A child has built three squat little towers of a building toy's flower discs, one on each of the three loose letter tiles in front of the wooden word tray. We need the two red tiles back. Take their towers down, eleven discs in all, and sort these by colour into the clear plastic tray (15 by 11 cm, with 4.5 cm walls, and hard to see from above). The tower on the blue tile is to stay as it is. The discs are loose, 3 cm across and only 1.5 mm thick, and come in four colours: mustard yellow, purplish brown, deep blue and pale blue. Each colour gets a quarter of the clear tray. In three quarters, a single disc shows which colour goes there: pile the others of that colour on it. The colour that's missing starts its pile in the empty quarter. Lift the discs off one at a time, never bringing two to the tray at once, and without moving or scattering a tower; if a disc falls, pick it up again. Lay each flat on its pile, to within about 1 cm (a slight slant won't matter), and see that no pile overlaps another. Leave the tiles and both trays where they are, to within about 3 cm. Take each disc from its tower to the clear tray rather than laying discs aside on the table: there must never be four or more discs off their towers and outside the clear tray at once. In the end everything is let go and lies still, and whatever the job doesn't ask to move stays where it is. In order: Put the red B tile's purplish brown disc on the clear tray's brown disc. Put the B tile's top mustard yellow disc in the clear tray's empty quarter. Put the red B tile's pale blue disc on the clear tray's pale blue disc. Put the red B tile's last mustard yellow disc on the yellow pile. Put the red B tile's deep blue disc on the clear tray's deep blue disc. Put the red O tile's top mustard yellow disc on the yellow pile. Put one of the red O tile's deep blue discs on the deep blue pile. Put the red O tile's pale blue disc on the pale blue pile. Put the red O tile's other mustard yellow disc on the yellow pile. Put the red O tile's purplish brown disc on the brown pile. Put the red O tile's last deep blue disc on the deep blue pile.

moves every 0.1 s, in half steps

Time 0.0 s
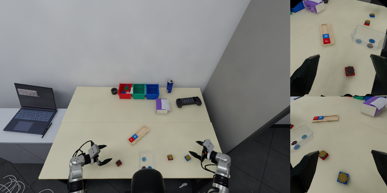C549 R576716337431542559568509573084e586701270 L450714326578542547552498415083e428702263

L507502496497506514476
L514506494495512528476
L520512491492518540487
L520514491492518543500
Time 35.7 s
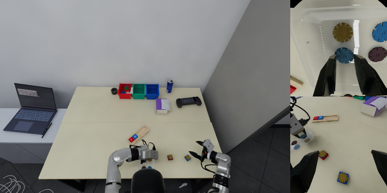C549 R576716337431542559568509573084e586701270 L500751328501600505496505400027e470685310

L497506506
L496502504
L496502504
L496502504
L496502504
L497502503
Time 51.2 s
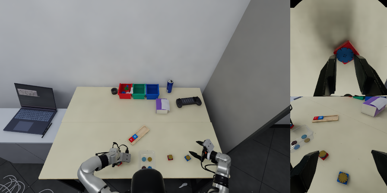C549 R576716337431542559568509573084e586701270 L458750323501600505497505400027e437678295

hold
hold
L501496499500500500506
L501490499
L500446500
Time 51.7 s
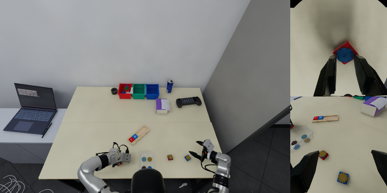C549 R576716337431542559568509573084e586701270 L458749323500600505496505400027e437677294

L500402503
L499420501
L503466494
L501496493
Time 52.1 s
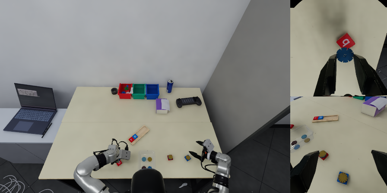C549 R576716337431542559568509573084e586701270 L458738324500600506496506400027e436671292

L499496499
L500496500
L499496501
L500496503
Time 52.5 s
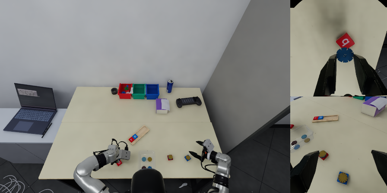C549 R576716337431542559568509573084e586701270 L458738324500600506496506400027e436671292

hold
L530498495
L559500491
L568500488
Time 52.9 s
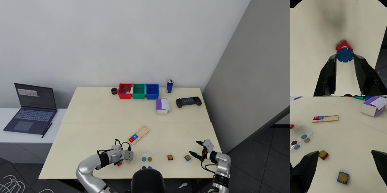C549 R576716337431542559568509573084e586701270 L463738323501600505496505400027e438671294

L569500486
L572500486
L568502485
L566502486
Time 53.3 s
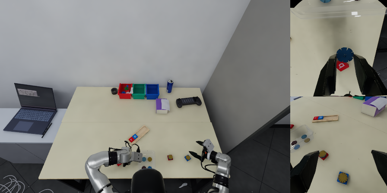C549 R576716337431542559568509573084e586701270 L476738321501600506495506400027e445674301

L571502485
L568500488
L565500491
L568500491
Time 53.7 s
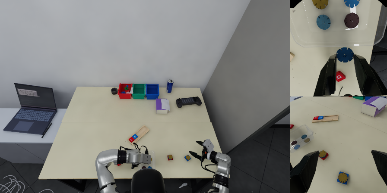C549 R576716337431542559568509573084e586701270 L490738318501600506494506400027e457679307

L566500489
L565498491
L569500489
L566500486
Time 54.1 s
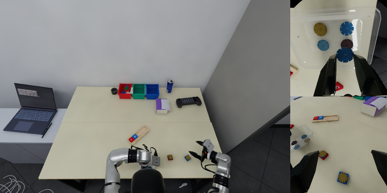C549 R576716337431542559568509573084e586701270 L503738316500600506494506400027e469682310

L548510491
L532516495
L521530498
L510540498e511504500
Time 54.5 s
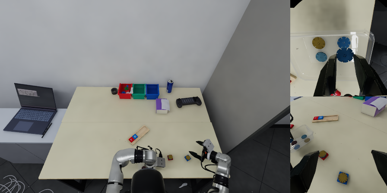C549 R576716337431542559568509573084e586701270 L509740314500600505496505400027e475683310

L503542500e506500500
L501536499
L501530499
L501524499
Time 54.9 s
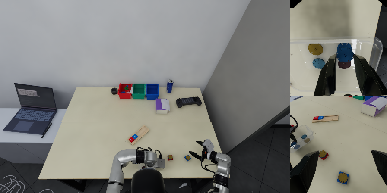C549 R576716337431542559568509573084e586701270 L509747314500600505496505400027e476684310

L500522500e506494500
L500522500e506492500
L500522497
L501520496
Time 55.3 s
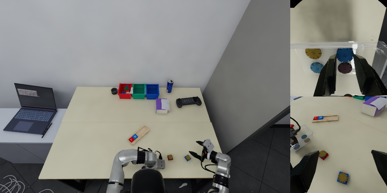C549 R576716337431542559568509573084e586701270 L509750315500600506496506400027e477683310

L500512500
L500508500
L499506499
L499506499
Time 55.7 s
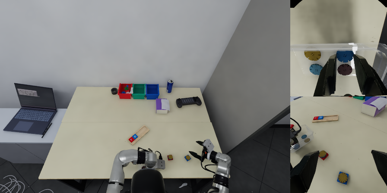C549 R576716337431542559568509573084e586701270 L510751314500600505496505400027e477684310

L499504499
L499504499
hold
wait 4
L500500500500500500514
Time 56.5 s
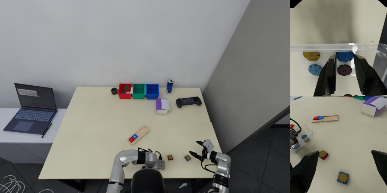C549 R576716337431542559568509573084e586701270 L509751314500600505496505400027e477684310

L500500500500500500510
L500500500500500500505
hold
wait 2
L500468500
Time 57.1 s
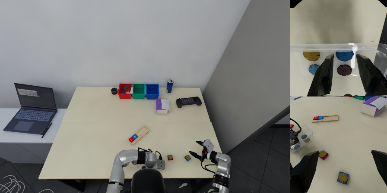C549 R576716337431542559568509573084e586701270 L509751314500600505496505400037e477684310

L500434500
L489422500500498492500
L476432499498494484500
L470442499502490475540e416458494
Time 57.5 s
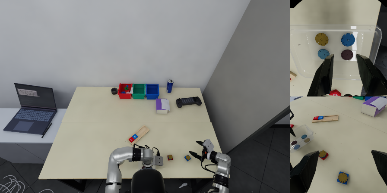C549 R576716337431542559568509573084e586701270 L507741316503600507499507400037e472677310

L480442497505488466540e412462487
L480444495505488460534
L474448495505488460515
L466450500506488459505
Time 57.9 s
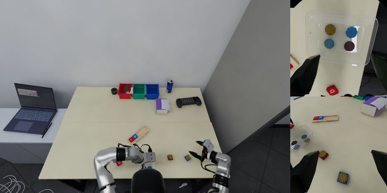C549 R576716337431542559568509573084e586701270 L499731317525596513513510401083e452672305

L462450502506488459500
L455452509511488460500
L452452509512490459500
L445456514514490460500
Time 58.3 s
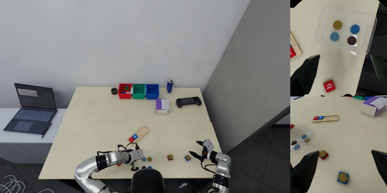C549 R576716337431542559568509573084e586701270 L489725318545587520527509404083e435672291

L441456515514490460500
L468468510511496474500
L465470510511496474500
L454472513509494470500
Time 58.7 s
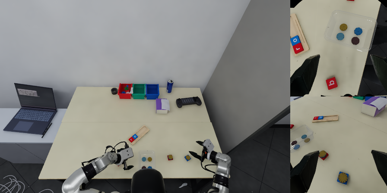C549 R576716337431542559568509573084e586701270 L481720319558577527534508406083e428671276

L449476515508490474500
L451476516508494474500
L444478515508492472500
L441482515507488476500
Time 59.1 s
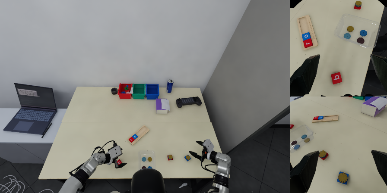C549 R576716337431542559568509573084e586701270 L471717322567566534541506409083e426669268

L438482515508490474500
L438482515508490474500
L432484515507486473500
L442484514508488477500
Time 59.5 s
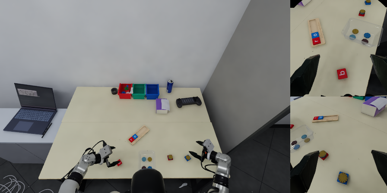C549 R576716337431542559568509573084e586701270 L461716324574555540546503411083e426670266

L451488513507490482500
L461490512504492484500
L468490508503492489500
L472492506501492490500
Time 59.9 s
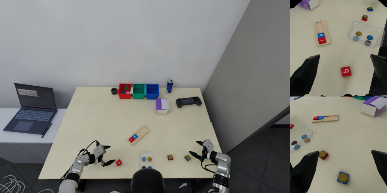C549 R576716337431542559568509573084e586701270 L455715325576548543549501413083e426671267

L475492506503494491500
L476494507503494491500
L477494506503494491500
L477494506503492491500
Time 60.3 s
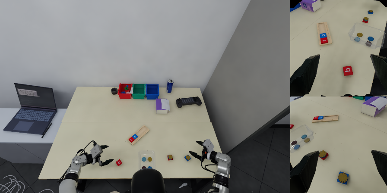C549 R576716337431542559568509573084e586701270 L452715326578545545550500413083e426672267

L482494505501494493500
L487494504501496496500
L492494503
L493496502
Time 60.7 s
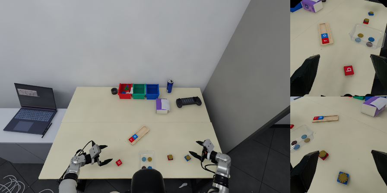C549 R576716337431542559568509573084e586701270 L451715326578543545550499414083e426673268

L494494503
L494494503
L494496500
L496498501
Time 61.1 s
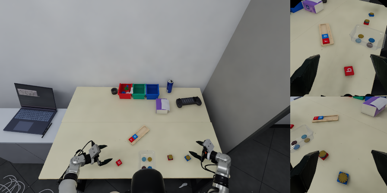C549 R576716337431542559568509573084e586701270 L451714326578542546551499414083e426673268

hold
hold
hold
hold
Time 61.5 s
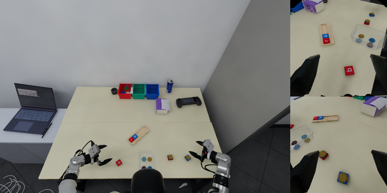C549 R576716337431542559568509573084e586701270 L450714326578542546552499414083e426672268

L525516494496504513460
L549532489495510526460
L552532487495514526466
L555536486495516528485
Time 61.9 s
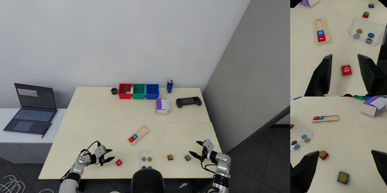C549 R576716337431542559568509573084e586701270 L456718325574552542548502412039e426671267

L559540488493516533495
Re506488494 L552532487495514528500
Re506486494 L554536485493514530500
L559540485493516533500
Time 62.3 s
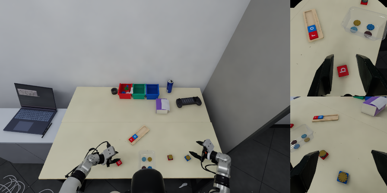C549 R576716337431542559568509573084e586699270 L465723323567565535542506409036e426671269

L552534487496516527500
L552536487496516530500
L556538488495516534500
L551532488496514527500
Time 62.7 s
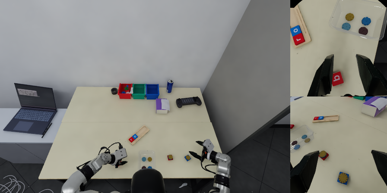C549 R576716337431542559567509573084e586699270 L475729321558577526532508405036e427674276

L545534488496512530500
L549538489498514534500
Re504488496 L551530488498516528500
Re504486496 L544532487496512530500
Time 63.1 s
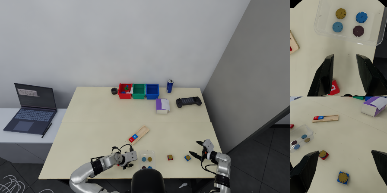C549 R576716337431542559568509573084e587699269 L483735320546586520523510403036e432677288

L549536489495512534500
L545528488496514527500e553530569
L537532491496510530500e565532563
L544532498499510533500
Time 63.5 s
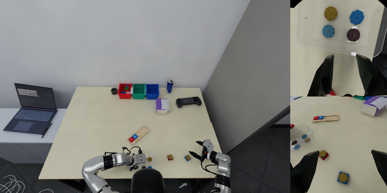C549 R576716337431542559568509573084e587698269 L493741317532594513513509401036e442682299

L545524497499512527500
L538524501499510530500
L542532499498512534500
L545526494499514527500
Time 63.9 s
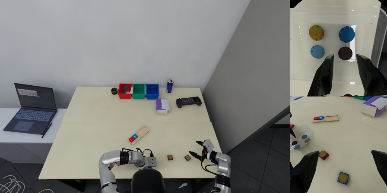C549 R576716337431542559567510573084e587698269 L503746315518598507503506400036e460686308

L537528499499510530500
L544532501499512533500e615488508
L544526501500514528500e605482504
Re503488497 L513486510504504515500
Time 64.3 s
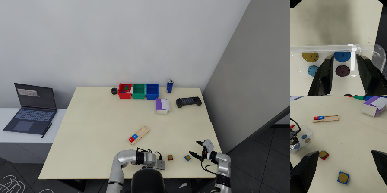C549 R576716337431542559568509573084e587697269 L510750314502600504496504400036e476684310

Re504488496 L494446509503500506500
L500442503
L492446503504502493500e477448500
L477450503504498487500e450450499
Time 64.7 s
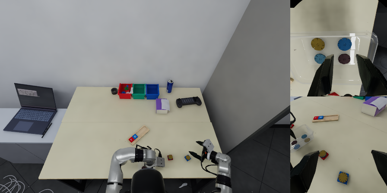C549 R576716336431542559568509573084e588696269 L508741315503600505499505400036e473678310

R480502497494496486476 L472446506508492477540
R460504495487492473476 L480450497508492469540
R443510489481486465486 L480448500511490463534
R442516488481486465500 L476448502512492462515
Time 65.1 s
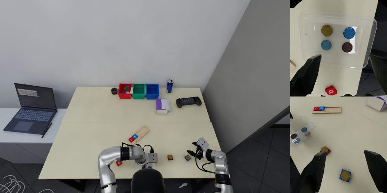C549 R571716336435554553566505575060e588692268 L502734316517598509510508401078e459673308

R445522488481486465500 L468450505512492462505
R447524488480488464500 L465450508514492460500
R453530488478488462500 L458452512516492460500
R457538486477490461500 L455454515516492460500
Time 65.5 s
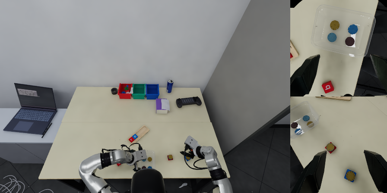C549 R561717335443571542559499581060e588687273 L493727317538591516523508403083e439673297

R463546484475490459500 L448456516516492463500
R469550483475490459500 L447458518516494463500
R484542485481496471500 L470470513515500476500
R488544486483496472500 L468472513515500476500
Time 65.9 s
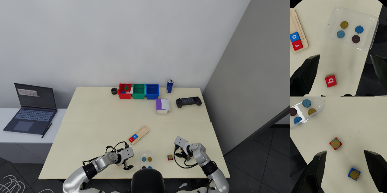C549 R553723333458586529552497585060e586686282 L482721319556579526534507406083e428671277

R486540489483494469500 L456472516514498472500
R486530495487494473500 L452478518511494477500
R493538490485496472500 L455478515511496477500
R491540492485494469500 L445480514511494474500
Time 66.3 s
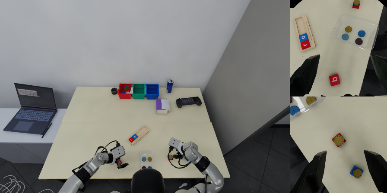C549 R550727332470593520547496588060e582686289 L473717321565568533540505409083e426670269

R489532495488492472500 L445484514510492479500
R494536494487494470500 L445486514510494476500
R497536494488494472500 L444488512510494476500
R493534499490494473500 L437488514507490476500
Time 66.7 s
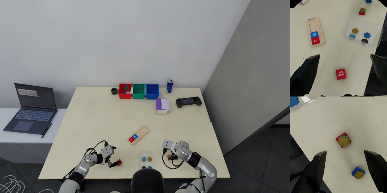C549 R546732331484598512540496591060e577686296 L463715323572557540546503411083e426669265

R503530500493496476500 L449488512508494480500
R503524503494498480500 L456492511505494483500
R504518504496498485500 L468498508504496487500
R503512506497498486500 L475498506503496489500
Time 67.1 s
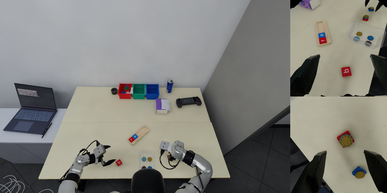C549 R546736331493599507538496592060e573687299 L456714325575549544550501413083e426670266

R503510506497498489500 L480498503503498491500
R501508504498498490500 L483500503503498491500
R503506506500498492500 L485500504501498493500
R502504507501498493500 L486502503501498493500
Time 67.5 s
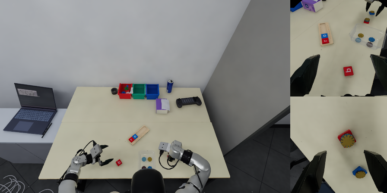C549 R546738330498600504537497593060e571687301 L452714326577545546551500414083e426672267

R500504508501498493500 L484500502501498493500
R499504507501498493500e490488510 L489502500
R500500508503498494500e493486507 L496502501
hold
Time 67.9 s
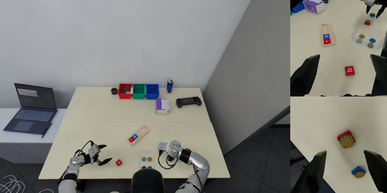C549 R545739331500600503536497593060e570686302 L450714326577542547552500415083e426672267

hold
R501498504
R502496507
R501498504
